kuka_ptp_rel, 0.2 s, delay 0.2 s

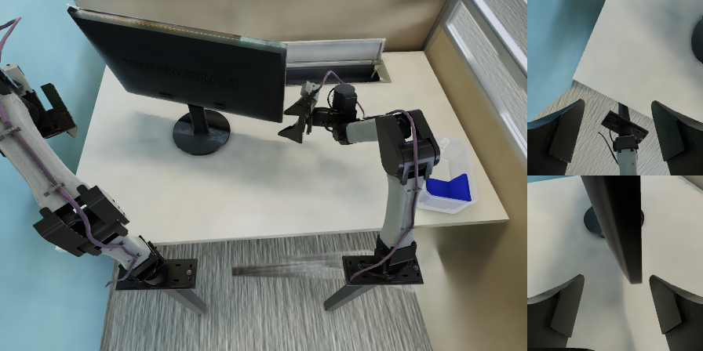R joints 13 119 66 38 -62 -13, 443 -55 125, 23 96 -13, 97 -24 -3, 87. L joints 41 85 111 -85 5 8, 220 488 330, 44 27 -86, 52 -85 0, 87. Camera -193 39 870, 51 -3 -86, -2 -100 2

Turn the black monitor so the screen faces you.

R: PTP_REL {A1 0.78, A2 -0.95, A3 -1.53, A4 0.17, A5 -0.16, A6 0.40}
R: GRIP(87.0)
